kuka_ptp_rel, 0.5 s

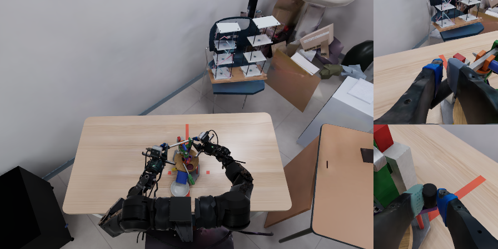R joints 42 21 -60 36 32 30 19, 428 -38 137, 60 73 -33, 77 -63 0, 14. L joints 1 -39 30 110 -32 16 6, 350 95 247, 93 -34 -17, -34 -94 0, 3. Camera -131 -18 1224, 52 1 -86, -2 -100 -2

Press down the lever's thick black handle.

R: GRIP(0.0)
L: PTP_REL {A1 -0.06, A2 0.05, A3 0.17, A4 -0.01, A5 0.05, A6 0.10, A7 -0.04}
L: GRIP(2.8)
